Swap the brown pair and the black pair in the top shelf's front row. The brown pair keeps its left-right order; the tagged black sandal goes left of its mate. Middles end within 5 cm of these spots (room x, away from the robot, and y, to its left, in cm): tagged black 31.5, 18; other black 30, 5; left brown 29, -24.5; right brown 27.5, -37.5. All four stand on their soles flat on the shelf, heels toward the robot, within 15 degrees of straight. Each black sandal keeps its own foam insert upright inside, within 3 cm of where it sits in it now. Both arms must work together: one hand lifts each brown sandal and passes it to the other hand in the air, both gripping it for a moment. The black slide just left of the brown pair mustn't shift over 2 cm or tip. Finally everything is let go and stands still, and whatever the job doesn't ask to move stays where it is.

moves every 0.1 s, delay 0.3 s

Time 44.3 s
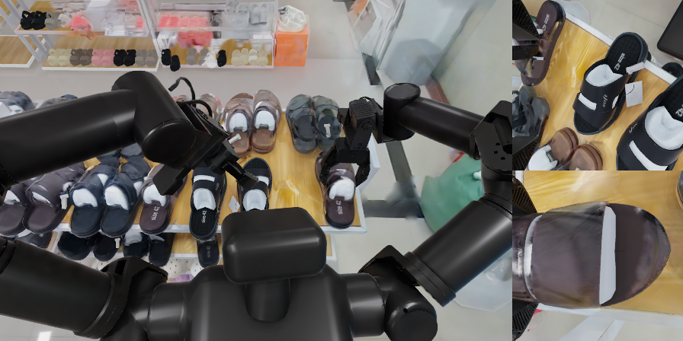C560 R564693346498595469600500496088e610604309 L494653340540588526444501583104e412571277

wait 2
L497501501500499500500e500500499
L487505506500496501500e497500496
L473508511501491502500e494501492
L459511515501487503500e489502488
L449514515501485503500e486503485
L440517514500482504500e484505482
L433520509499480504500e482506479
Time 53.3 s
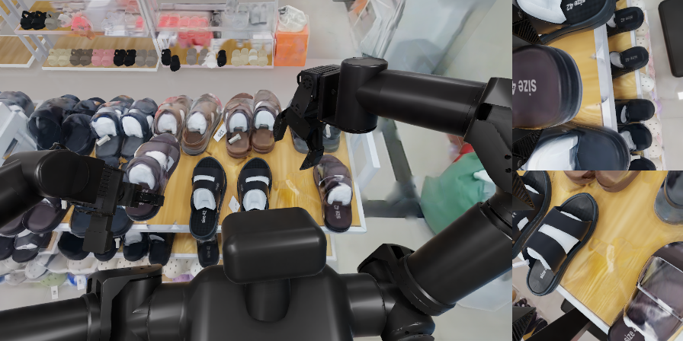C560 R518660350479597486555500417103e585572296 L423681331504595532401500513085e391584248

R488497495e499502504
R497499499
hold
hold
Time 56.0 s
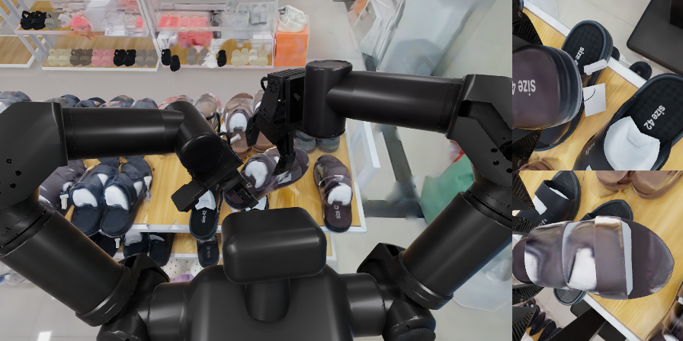C560 R503657344477596484557500418103e582575302 L493681337526595518443500582085e418577295

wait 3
L500494499
L500488499
L501484501502501499490
L501483502
L500483501
L501483501
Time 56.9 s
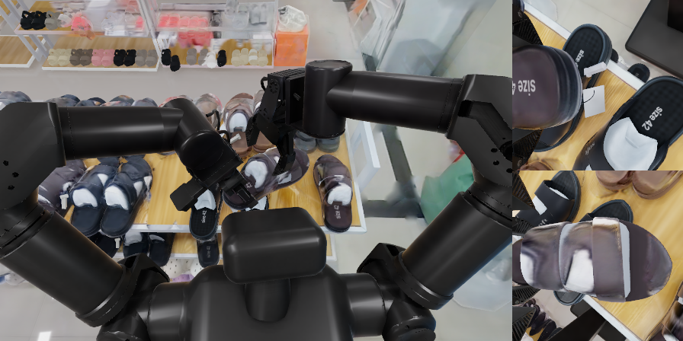C560 R503657344477596484557500418103e582575302 L493679336526595517443500582085e418576294

L501483501501500499490
L501485501
L500486501
L500487501
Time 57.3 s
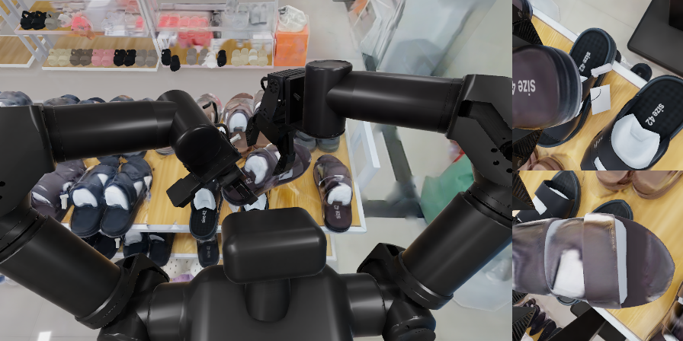C560 R503657344477596484557500418103e582575302 L493673336526595518444500583085e417575291

L501490501
L501493501
L500497500
hold
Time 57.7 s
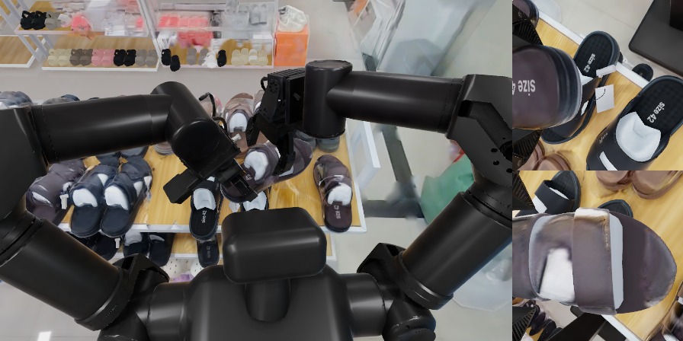C560 R503657344477596484557500418103e582575302 L493668336527595518444500583085e417574289

hold
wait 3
R500499500500500500460
R500499500500500500460
R500498500500500500461
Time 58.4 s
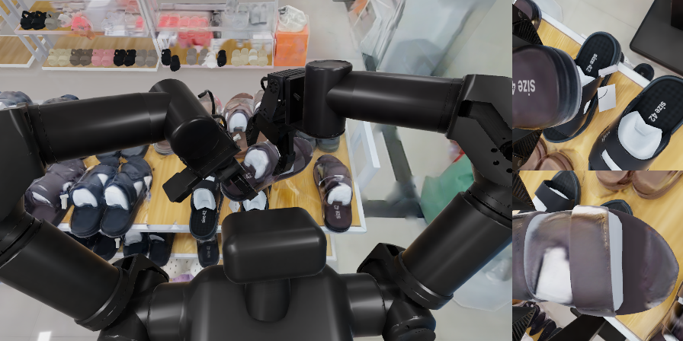C560 R503657344477596484557500418103e582575302 L493667336527595519444500583085e417573288

R501500499500500499471 L502499501
R501499499500500499470 L502499501
R500499499499500500470
hold
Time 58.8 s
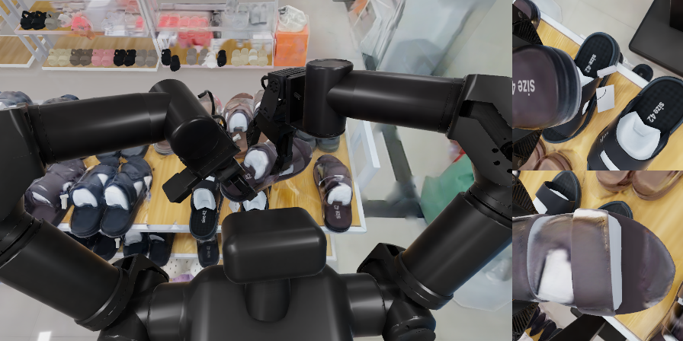C560 R503657345477596485557501418091e582575301 L493667336527595518444500583085e417573288

hold
hold
hold
L500499500501500499519
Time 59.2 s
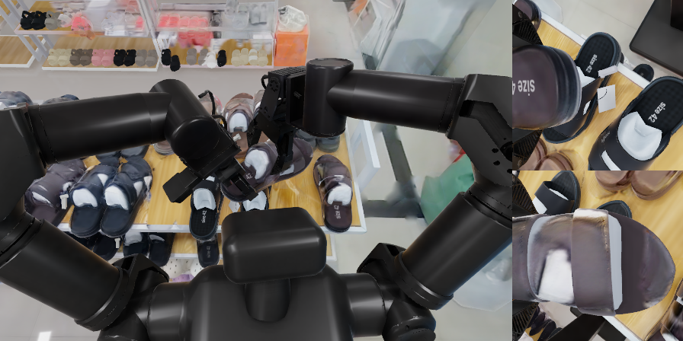C560 R503656345477596485557500418090e582574301 L493667336527595518444500583085e417573288

L500498500501500499519
L498497499500500500517
L495497497499500501508
L492495494
L490493492
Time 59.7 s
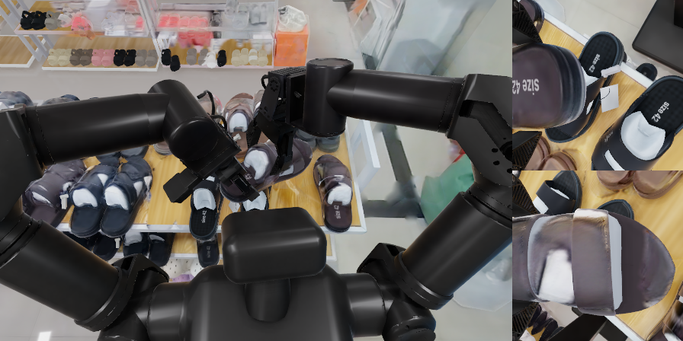C560 R503657344477596484557500418090e582575302 L493666337528594520444499583099e417573288

L489493492
L489493492
L489493491
L490493492
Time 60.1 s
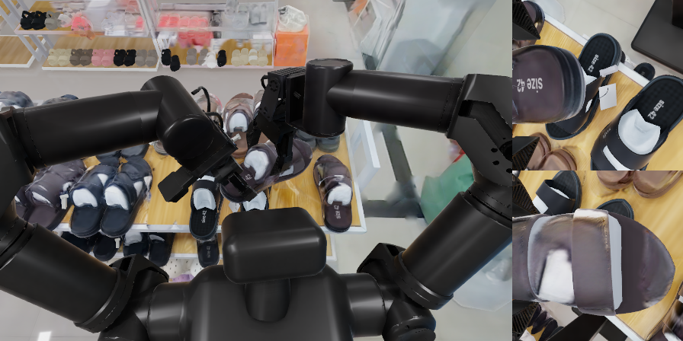C560 R503657344477596484557500418090e582575302 L491663336528594520444499583104e415573285

L491495493
L494498495
L496500496
L497502496
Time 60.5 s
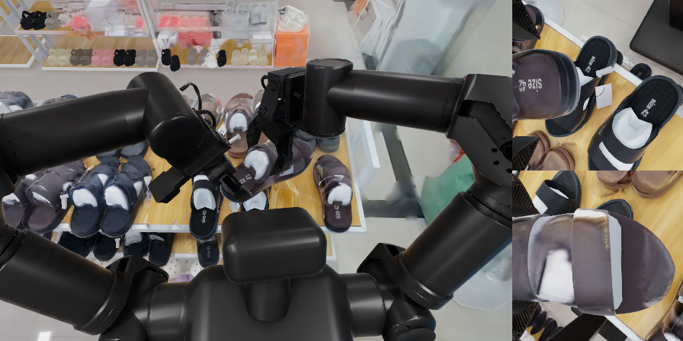C560 R503657344477596484557500418090e582575302 L488659334528594520444499583104e413573282

L497502496
L497502497
L497503497
L498502498
L498502498
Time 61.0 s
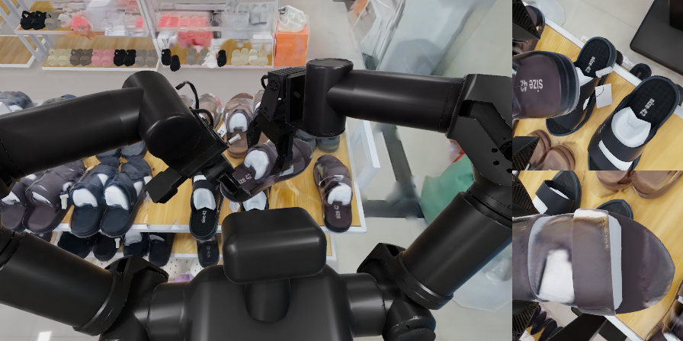C560 R503657344477596484557500418090e582575302 L488658333528594520444499583104e412573281

L499502498
L499502499
hold
hold
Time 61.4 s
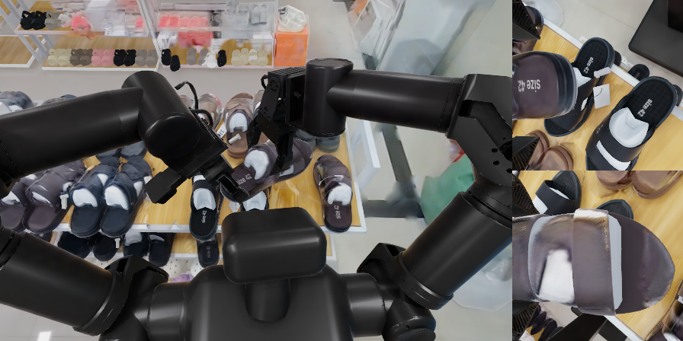C560 R503657344477596484557500418090e582575302 L487658333527594519444499583104e412573281

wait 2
R500500501e500500500
R500501503501497501490e501501500
R500502505502494502490e502502502
R502503508502492502490e503504503
R503503510503490502490e504505505
R505505510503488503490e505506506
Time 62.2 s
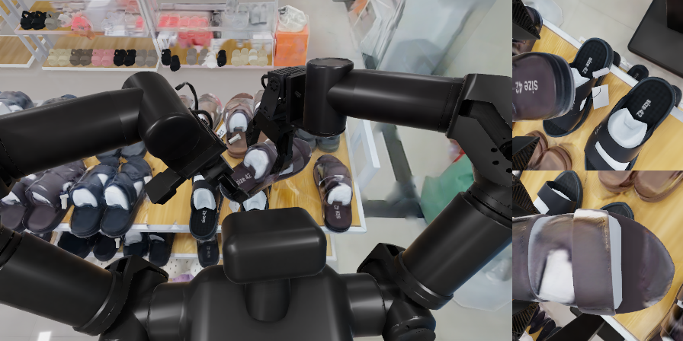C560 R503656345477596484560502420090e582575302 L487659332527594519444500583104e412573282

R507507508502486503490e506507506
R512510508502485502490e506508507
R516512506502483501490e507509507
R520513503502482500490e507509507
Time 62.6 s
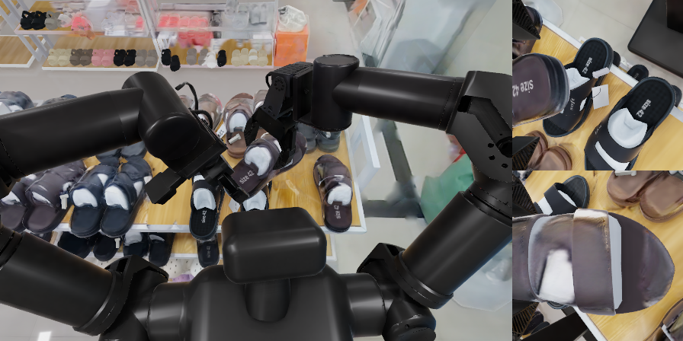C560 R504657349476596485572508431090e583576303 L487659332527594519444500583104e412573282

R524515500501481499490e507510507
R528517498500481498490e507510507
R532519496499482498490e507510507
R534520493498482497490e507510506
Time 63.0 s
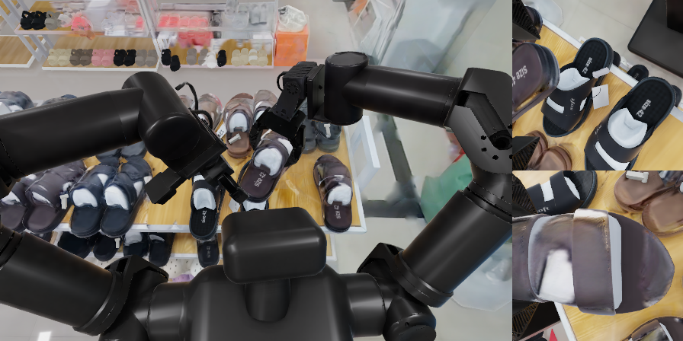C560 R510661351479596484588511453090e586580306 L487659332527594519444500583104e412573282

R536519492498483496490e507509506
R535518490497484496490e506509505
R534516490497486497490e506508504
R532514490497488497490e505507504
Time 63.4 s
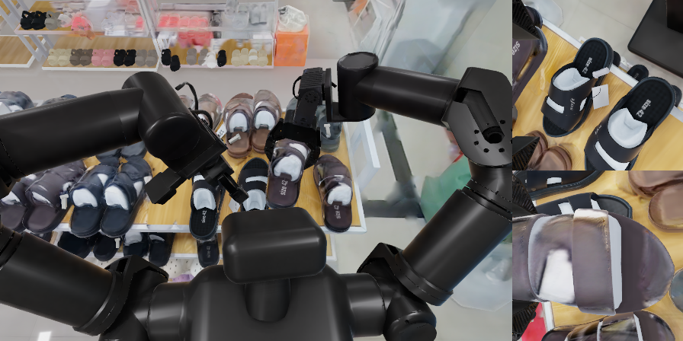C560 R523668349488597479598507479090e589583308 L487659332527594519444500583104e412573282

R527511492497490497490e504506503
R520508493497493497490e502505503
R512506496498496498490e501503502
R505503498e501502501
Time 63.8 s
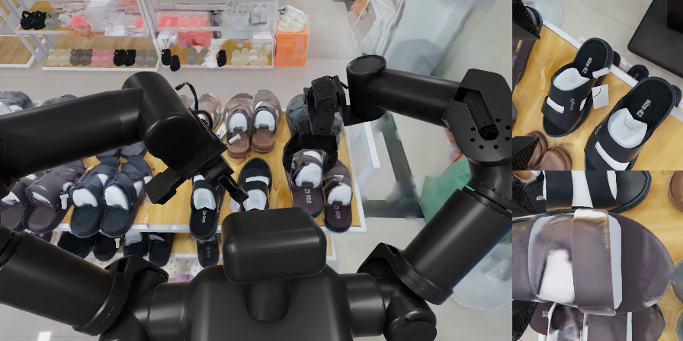C560 R536674346498597475600502500090e591586310 L487659332527594519444500583104e412573282

R502502499
hold
hold
hold
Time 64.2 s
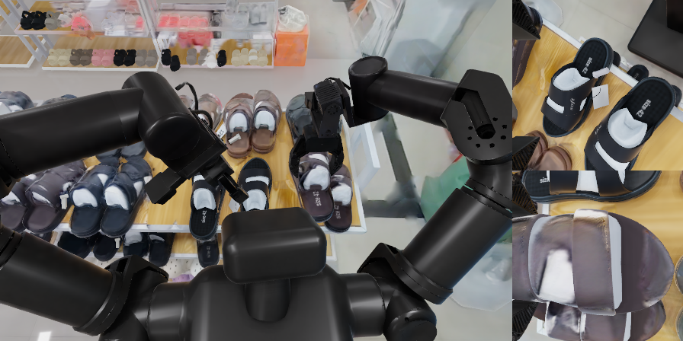C560 R540676345501596473600500505090e591587310 L487659332527594519444500583104e412573282

hold
L503500501500499499500e500501501
L510502504500497497500e502502506
L520504508499494495500e504503513
L527507513499491494500e507505520
L531509518498487494500e510508525
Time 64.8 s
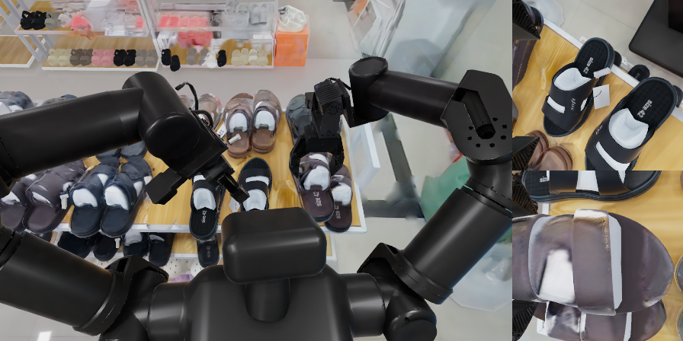C560 R541676345501596473600500505090e591587310 L488659333528594520443500582104e412573283

L530513520496482494500e511511529
L527517522494478495500e512514531
L520522520492476498500e513516532
L512527517489474501500e514519533
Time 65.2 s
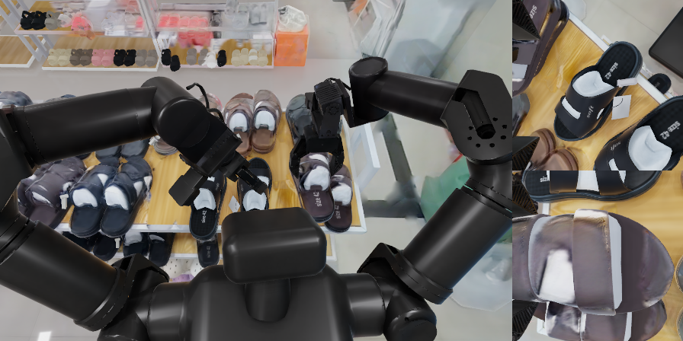C560 R541676345502596473600500505090e591587310 L498661339532592524430506571104e414576290

L504531511487474504500e513521532
L496534505486474507500e513522530
L491534496484476510500e512522527
L489531490484480510500e512521523
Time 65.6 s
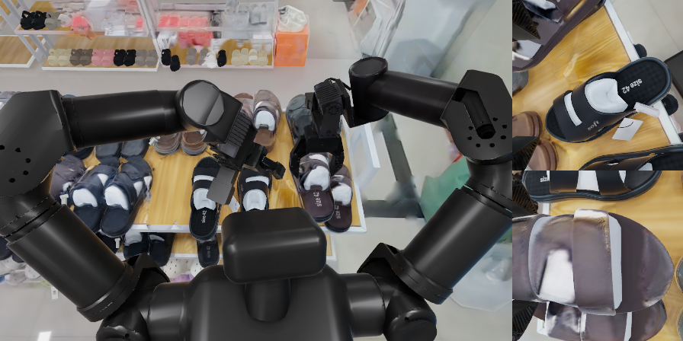C560 R541676345502596473600500505090e591587310 L504670348525594524409514540104e419582302

L490525487486484509500e509518519
L491518488489489508500e507514513
L496510491493494505500e505509508
L500504497497497502500e503504504
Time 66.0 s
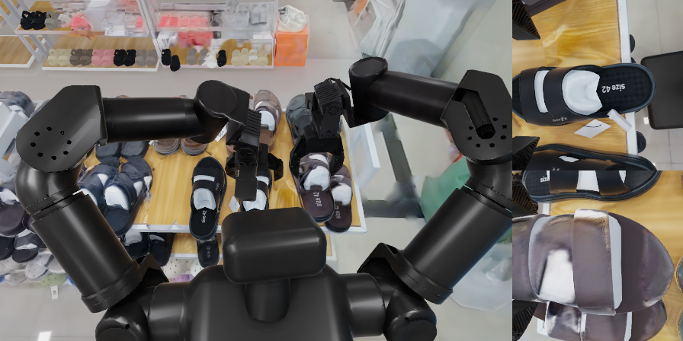C560 R541676345501596473600500505090e591587310 L500682346506599508400506506104e423590311

hold
hold
hold
hold
